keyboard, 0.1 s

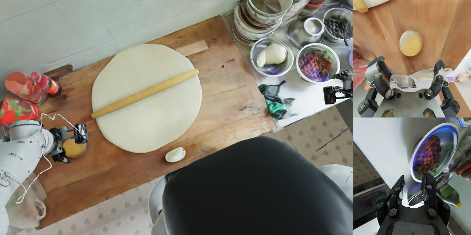R 671 963 344, -14 90 42, -29 -44 85, 44. L -427 917 66, 0 100 0, 24 0 -97, 113. Camera 1023, 0 98 19, 100 0 0

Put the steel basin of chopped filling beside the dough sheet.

R> a2 f13 w5 x6
